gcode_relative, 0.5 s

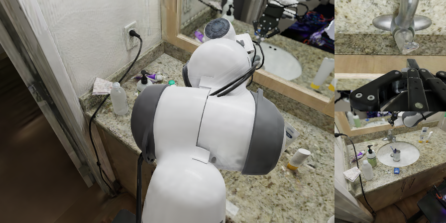R 777 159 179, 57 -8 -82, 15 99 1, 0. Camera 3 -1 813, 55 33 -76, 51 -86 -1

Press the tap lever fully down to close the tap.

G91 G1 X9.1 Y-1.7 Z-5.8 A0.0 B0.0 C0.0 S0.0
